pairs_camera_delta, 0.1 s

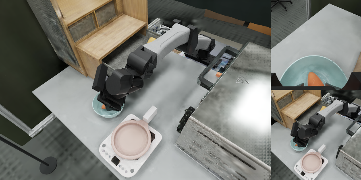R -102 58 687, -72 36 59, 6 -82 57, 45. Camera 602, -7 -61 -79

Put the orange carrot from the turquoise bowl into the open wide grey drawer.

position x=+0 y=+0 z=+0 rotation rx=-0.1 ry=+0.0 rz=+0.0 grip=+1
